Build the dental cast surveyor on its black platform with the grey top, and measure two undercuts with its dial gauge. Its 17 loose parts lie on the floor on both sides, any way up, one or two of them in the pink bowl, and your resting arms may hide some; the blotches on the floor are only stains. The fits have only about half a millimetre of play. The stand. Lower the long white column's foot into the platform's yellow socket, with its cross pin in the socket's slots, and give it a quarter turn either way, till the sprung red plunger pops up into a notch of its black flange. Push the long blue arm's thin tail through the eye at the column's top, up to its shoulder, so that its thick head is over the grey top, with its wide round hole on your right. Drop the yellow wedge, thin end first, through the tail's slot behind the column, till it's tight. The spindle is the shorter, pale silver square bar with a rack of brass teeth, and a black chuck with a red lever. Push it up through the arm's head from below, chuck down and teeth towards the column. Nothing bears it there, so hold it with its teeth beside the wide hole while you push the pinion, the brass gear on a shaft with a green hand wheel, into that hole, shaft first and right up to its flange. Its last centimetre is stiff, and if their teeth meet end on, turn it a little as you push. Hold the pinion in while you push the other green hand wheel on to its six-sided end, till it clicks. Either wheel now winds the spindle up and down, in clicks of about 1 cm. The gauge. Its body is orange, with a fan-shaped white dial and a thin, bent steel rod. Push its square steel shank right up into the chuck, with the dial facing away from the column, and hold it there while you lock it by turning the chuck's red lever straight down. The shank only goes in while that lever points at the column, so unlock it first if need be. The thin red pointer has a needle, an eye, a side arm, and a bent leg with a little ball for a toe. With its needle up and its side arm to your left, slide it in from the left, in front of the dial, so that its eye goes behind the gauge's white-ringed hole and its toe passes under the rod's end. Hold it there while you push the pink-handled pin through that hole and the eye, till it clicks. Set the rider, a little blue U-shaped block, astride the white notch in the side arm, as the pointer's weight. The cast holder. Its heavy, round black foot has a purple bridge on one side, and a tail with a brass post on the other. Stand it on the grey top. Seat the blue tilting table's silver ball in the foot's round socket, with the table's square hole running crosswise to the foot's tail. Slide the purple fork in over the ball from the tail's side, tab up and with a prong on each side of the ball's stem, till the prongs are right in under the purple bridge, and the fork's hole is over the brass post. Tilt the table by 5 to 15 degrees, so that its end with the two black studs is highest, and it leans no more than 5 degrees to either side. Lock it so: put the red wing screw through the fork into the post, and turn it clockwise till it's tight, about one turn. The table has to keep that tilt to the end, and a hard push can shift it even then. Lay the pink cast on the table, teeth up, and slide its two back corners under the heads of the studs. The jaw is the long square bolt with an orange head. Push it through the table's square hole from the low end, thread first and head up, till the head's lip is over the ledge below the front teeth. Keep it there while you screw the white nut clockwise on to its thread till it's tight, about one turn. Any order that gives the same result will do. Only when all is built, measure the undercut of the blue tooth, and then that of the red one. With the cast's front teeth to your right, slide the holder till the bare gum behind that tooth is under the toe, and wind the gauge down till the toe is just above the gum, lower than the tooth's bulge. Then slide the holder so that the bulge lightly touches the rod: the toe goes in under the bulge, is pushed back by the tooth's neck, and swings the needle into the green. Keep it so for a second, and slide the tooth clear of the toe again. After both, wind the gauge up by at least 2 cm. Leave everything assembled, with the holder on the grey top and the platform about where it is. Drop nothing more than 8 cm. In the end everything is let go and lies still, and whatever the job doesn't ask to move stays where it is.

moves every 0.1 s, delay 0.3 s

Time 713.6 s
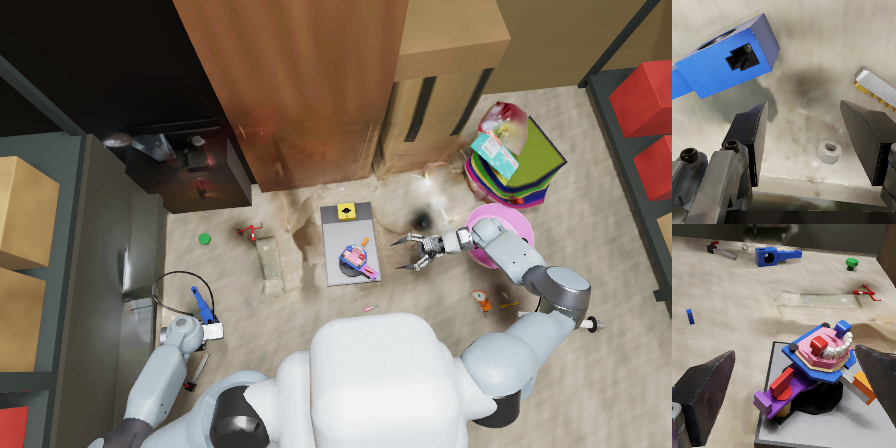C570 R541818336406532487482489598075e625730285 L382846275479598505516509402046e386722199

R515499491497510502500e513500471 L482508487495502510500
R514498491497511501500 L482509487495502510500
R515493495497515502500 L472509486495503515500e511519500
R516498491497510501500 L482509486496502510500e513518495
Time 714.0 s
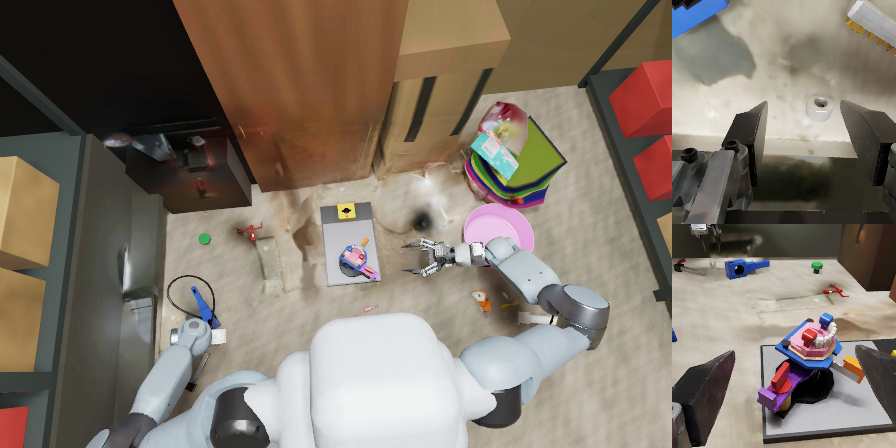C570 R547817334404528502500493600075e632729275 L373849269462592500512505401046e386724202

R514498490497511500500 L496505493
R518494493497516499500e517480470 L497500500
R522496486497516497500e518475469
R516496489498513497500 Le509508492
